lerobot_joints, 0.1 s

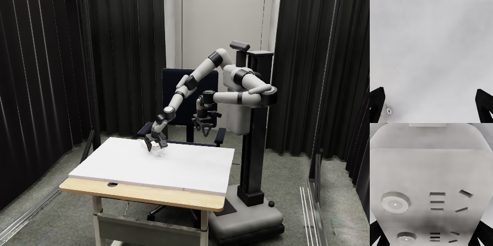R joints -53 -5 -71 -50 -32 38 -73, 526 -2 17, 5 -24 -97, 97 24 -1, 69. L joints -18 82 -16 -142 -19 -47 -86, 303 190 164, -2 0 -100, -5 100 0, 89. Camera 934 1713 816, -31 -89 -34, -94 33 0
{"right_j1.pos": -53.5, "right_j2.pos": -4.9, "right_j3.pos": -71.3, "right_j4.pos": -50.4, "right_j5.pos": -32.0, "right_j6.pos": 38.3, "right_j7.pos": -73.4, "right_grip.pos": 77, "left_j1.pos": -17.7, "left_j2.pos": 82.1, "left_j3.pos": -16.0, "left_j4.pos": -141.9, "left_j5.pos": -19.0, "left_j6.pos": -46.7, "left_j7.pos": -85.8, "left_grip.pos": 99}

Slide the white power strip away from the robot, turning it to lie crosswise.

{"right_j1.pos": -53.9, "right_j2.pos": -4.8, "right_j3.pos": -71.5, "right_j4.pos": -50.9, "right_j5.pos": -31.8, "right_j6.pos": 38.5, "right_j7.pos": -73.9, "right_grip.pos": 32, "left_j1.pos": -17.7, "left_j2.pos": 82.1, "left_j3.pos": -16.0, "left_j4.pos": -141.9, "left_j5.pos": -19.0, "left_j6.pos": -46.7, "left_j7.pos": -85.8, "left_grip.pos": 99}
